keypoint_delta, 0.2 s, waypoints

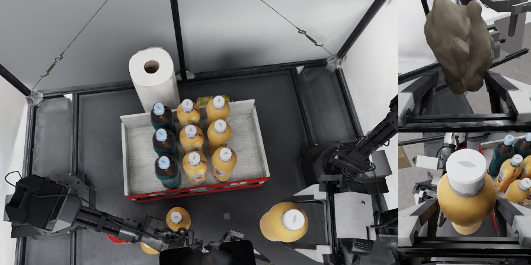R 148 565 36, -77 63 7, 8 -1 100, 66. L 133 789 -67, 95 8 -29, -30 13 -94, 58. Camera 1062, -2 94 34, 100 2 0

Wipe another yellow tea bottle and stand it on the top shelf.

R500500500503499540497501460 L498498498513495538488505461
